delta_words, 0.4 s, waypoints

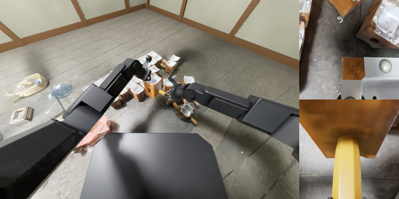R 112 469 310, -56 74 37, 65 12 75, 22. L 0 448 418, 49 84 24, 74 -25 -63, 11. Base. Camera 769, 1 87 50, 100 -1 0

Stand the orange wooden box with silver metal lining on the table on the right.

R right 6 down 2 away 1 tipnear 10 cw 3 tipleft 9 close 22 L down 2 tipaway 0 close 11 B500500500
